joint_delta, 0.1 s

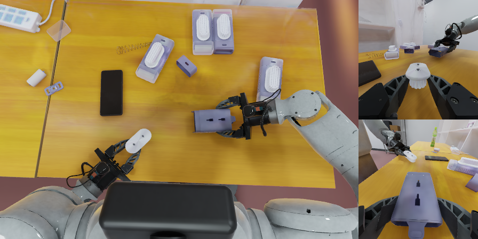R joints -88 -23 60 -103 32 -12 62, 273 -141 37, -7 87 -49, 100 9 3, 75. L joints 161 -64 -98 -121 -14 -30 -28, 177 140 38, 74 -64 -21, -65 -76 0, 34. Camera 96 -10 765, 23 1 -97, 3 -100 0

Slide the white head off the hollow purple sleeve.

R497476501525487497506460 L474486509531508492488466
